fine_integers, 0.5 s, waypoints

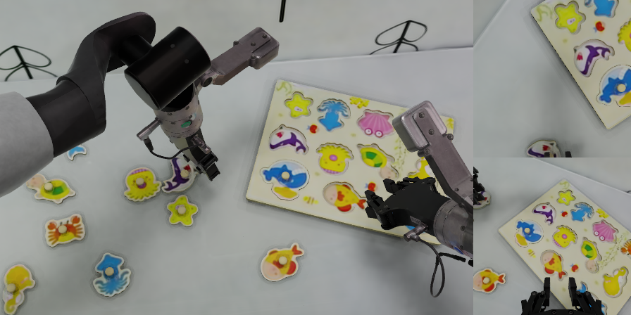R 416 -175 115, 57 35 -75, 53 -85 0, 25. L 495 83 53, 5 -8 -100, -72 -69 1, 21. Camera 115 21 847, 44 0 -90, 0 -100 0
41584,-17535,11538,-26594,-7668,-10173,2454,49451,8312,5335,28415,-12148,1185,2091

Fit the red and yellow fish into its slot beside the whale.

37613,-9864,7840,-24806,-14382,-5782,2362,54833,27466,4965,25669,-18006,143,2083
